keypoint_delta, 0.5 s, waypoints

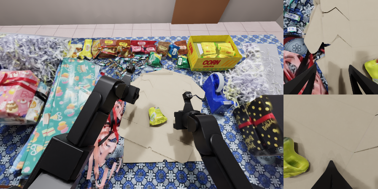R 157 533 194, -20 87 46, 98 16 12, 0. L -46 487 283, 33 88 34, 87 -14 -47, 59. Base. Camera 557, 0 87 50, 100 0 0

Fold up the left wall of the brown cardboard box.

R502509498500502497500502497 L506516497503500498495500502 B500500500
